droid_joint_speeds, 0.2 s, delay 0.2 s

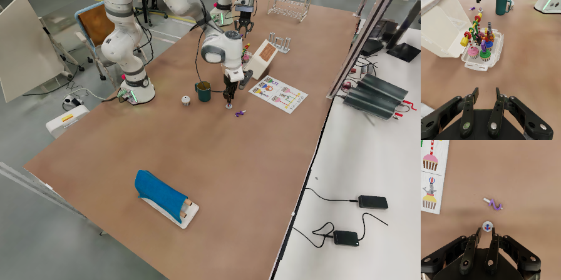R joints 14 16 3 -133 -1 150 17, 507 -367 65, 3 -1 -100, 2 -100 1, 32. L joints -75 -3 28 -159 -107 165 136, 291 233 82, 12 -53 -84, -98 -22 0, 47. Camera 861 -1148 858, -32 50 -81, 86 50 -3

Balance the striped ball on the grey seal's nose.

[0.00, 0.00, 0.00, 0.00, 0.01, 0.00, -0.01, 0.63, 0.00, 0.00, 0.00, 0.00, 0.00, 0.00, 0.00, 0.47]
